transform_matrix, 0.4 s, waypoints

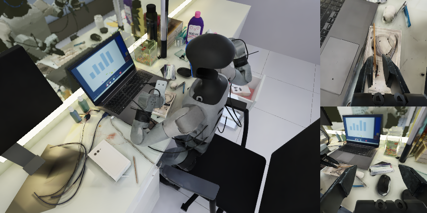R 164 -284 188, 88 36 -29, 36 -93 -5, 82. L 200 -22 46, 20 -65 -73, -95 -30 1, 15. Camera -82 460 724, 31 -52 -80, -86 -52 0
right matrix: 0.293 0.364 0.884 0.164 0.059 -0.930 0.363 -0.284 0.954 -0.055 -0.294 0.188; gripper: 0.082
left matrix: 0.228 -0.953 0.197 0.200 -0.694 -0.302 -0.654 -0.022 0.683 0.012 -0.730 0.046; gripper: 0.015

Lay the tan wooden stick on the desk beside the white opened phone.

left matrix: 0.227 -0.953 0.201 0.204 -0.693 -0.303 -0.654 -0.020 0.684 0.009 -0.729 0.022; gripper: 0.013
